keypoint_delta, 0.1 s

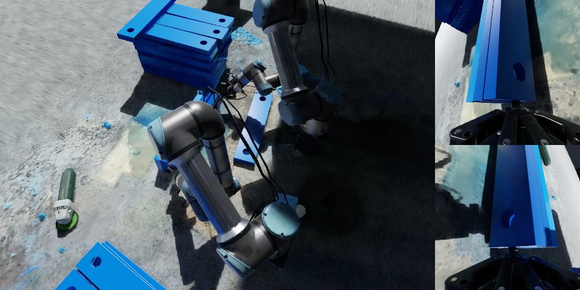R 11 1138 1089, -70 70 -11, -69 -65 31, 0. L -208 1136 599, -39 70 60, 69 65 -32, 0. Camera 1212, 0 83 55, 100 0 0

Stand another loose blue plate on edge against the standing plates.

R487514497484485503491489499 L491511507492491507488482509
